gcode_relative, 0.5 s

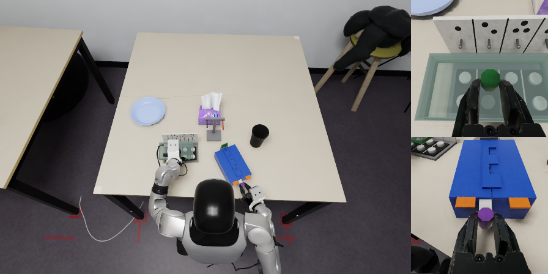R 206 -138 48, 85 40 -35, 42 -91 -1, 16. L 364 176 75, 81 6 -59, 6 -100 -2, 20. Camera -117 40 1077, 48 0 -87, 2 -100 1

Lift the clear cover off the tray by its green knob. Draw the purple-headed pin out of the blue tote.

T1 G91 G1 X-13.4 Y-6.8 Z-0.4 A0.0 B0.0 C0.0 S0.0
T2 G91 G1 X-21.2 Y70.3 Z6.9 A-0.1 B-0.1 C-0.2 S0.0
